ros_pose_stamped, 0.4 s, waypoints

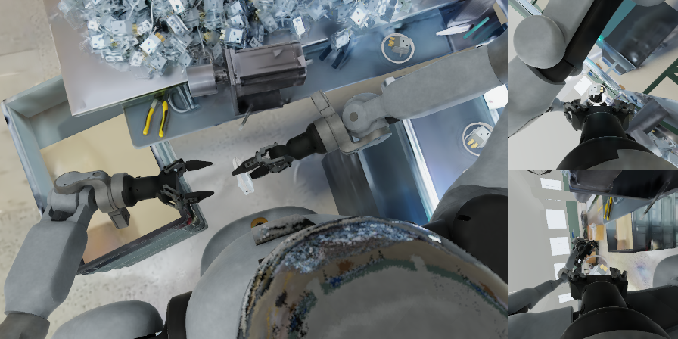R 226 22 61, -9 96 -26, -7 -27 -96, 84. L 238 79 66, -15 -99 0, 73 -11 -67, 102. Camera 85 35 910, 17 -5 -98, -30 -95 0
right_pose: {position: {x: 0.2258, y: 0.0217, z: 0.0607}, orientation: {x: -0.793, y: -0.002, z: 0.058, w: 0.606}}
right_gripper: {position: 0.0841}
left_pose: {position: {x: 0.2375, y: 0.0794, z: 0.0665}, orientation: {x: 0.335, y: 0.624, z: -0.666, w: 0.234}}
left_gripper: {position: 0.1018}

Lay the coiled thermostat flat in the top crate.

right_pose: {position: {x: 0.2238, y: 0.0228, z: 0.0609}, orientation: {x: -0.794, y: -0.004, z: 0.059, w: 0.605}}
right_gripper: {position: 0.0674}
left_pose: {position: {x: 0.2350, y: 0.0743, z: 0.0634}, orientation: {x: 0.335, y: 0.626, z: -0.665, w: 0.231}}
